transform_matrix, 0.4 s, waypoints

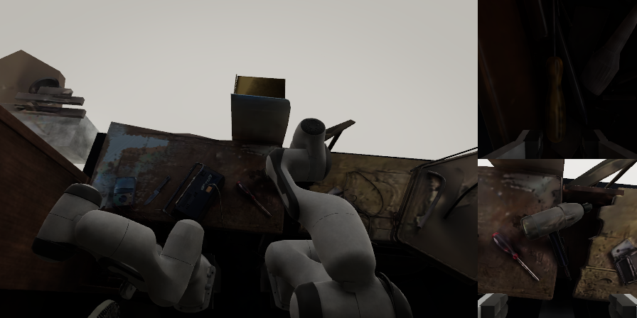R 326 -206 312, 0 -1 -100, -2 -100 1, 78. L -21 445 -90, -27 -2 -96, 91 -33 -25, 29. Camera -110 12 1247, 45 -1 -89, -1 -100 0
right matrix: 1.000 -0.016 -0.001 0.326 -0.016 -1.000 -0.005 -0.206 -0.001 0.005 -1.000 0.312; gripper: 0.078
left matrix: 0.310 0.911 -0.272 -0.021 0.944 -0.328 -0.022 0.445 -0.109 -0.250 -0.962 -0.090; gripper: 0.029

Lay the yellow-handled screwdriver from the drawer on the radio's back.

left matrix: 0.308 0.904 -0.297 -0.031 0.945 -0.326 -0.012 0.448 -0.108 -0.277 -0.955 -0.116
